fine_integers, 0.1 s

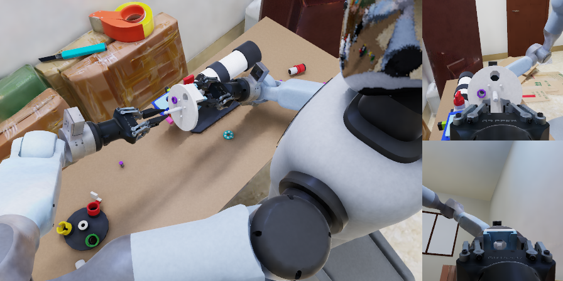R 392 -1 735, 14 85 51, 98 -20 6, 56. L 413 88 724, -17 -94 -31, -98 21 -8, 19. Camera -15 357 1415, 36 -37 -86, -72 -70 0
39231,-132,73500,-8659,-7943,-16226,5634,41335,8814,72379,12214,-15994,9833,1868

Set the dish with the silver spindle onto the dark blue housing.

39231,-129,73488,-8660,-7928,-16231,1544,41066,7959,72103,12198,-16003,9773,1850
